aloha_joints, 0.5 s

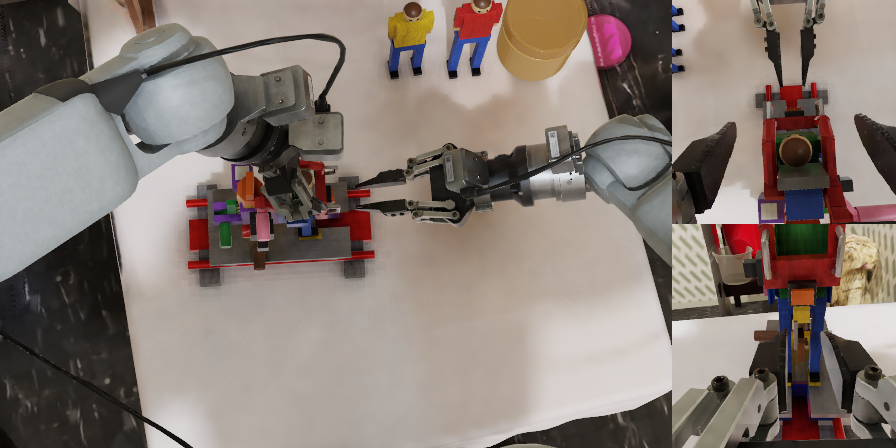R joints -44 46 -17 67 38 26 -58, 420 -83 152, 19 95 -25, 98 -19 1, 25. L joints -24 -59 74 -94 -41 36 45, 431 -32 252, -5 -35 -93, -98 18 -1, 74. Camera 107 33 1359, 23 -6 -97, -25 -97 0
[-0.418, -1.037, 1.299, -1.633, -0.719, 0.636, 0.790, 0.74, -0.765, 0.808, -0.304, 1.164, 0.670, 0.452, -1.015, 0.25]

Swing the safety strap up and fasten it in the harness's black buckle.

[-0.425, -0.989, 1.257, -1.746, -0.752, 0.703, 0.674, 0.59, -0.765, 0.808, -0.304, 1.164, 0.670, 0.452, -1.015, 0.25]
